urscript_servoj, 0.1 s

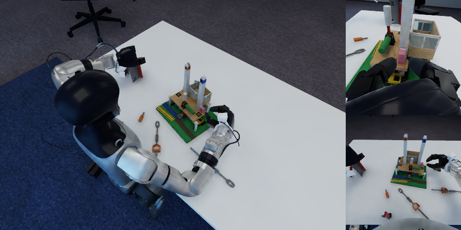R joints -28 -41 14 8 25 25 12, 372 -124 101, 8 96 -26, 100 -6 8, 19, tips -12 71 128, -12 98 125, -49 43 59. L joints -46 86 -66 8 56 4 31, 370 315 130, 65 47 -59, 60 -80 1, 37, tips 9 59 127, 10 105 134, 46 40 57. Camera -106 -358 794, 43 39 -81, 67 -74 0
servoj([-0.4825, -0.7239, 0.2382, 0.1455, 0.4359, 0.4279, 0.2108]) # right
rq_move(205) # right
set_thumb([-0.012, 0.071, 0.128]) # right
set_index([-0.012, 0.098, 0.125]) # right
set_middle([-0.049, 0.043, 0.059]) # right
servoj([-0.8092, 1.5050, -1.1491, 0.1313, 0.9741, 0.0771, 0.5346]) # left
rq_move(157) # left
set_thumb([0.009, 0.059, 0.127]) # left
set_index([0.010, 0.105, 0.134]) # left
set_middle([0.046, 0.040, 0.057]) # left

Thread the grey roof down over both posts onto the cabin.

rq_move(191) # right
set_index([-0.012, 0.097, 0.125]) # right
servoj([-0.8714, 1.5663, -1.1133, 0.1029, 0.9293, -0.0089, 0.4967]) # left
rq_move(255) # left
